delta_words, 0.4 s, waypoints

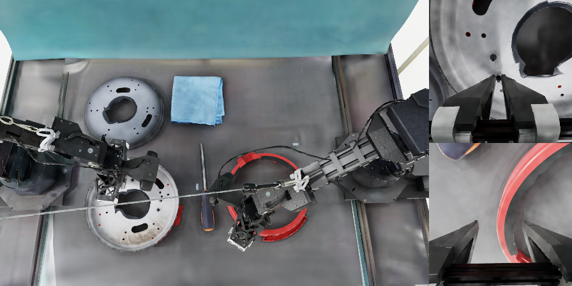R 93 913 106, -7 99 -11, 54 13 83, 52. L -240 896 225, 0 100 0, -11 0 -99, 4. Camera 958, 1 94 34, 100 -1 0

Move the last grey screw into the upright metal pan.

R right 1 down 14 away 1 tipaway 0 open 1 L down 1 open 13
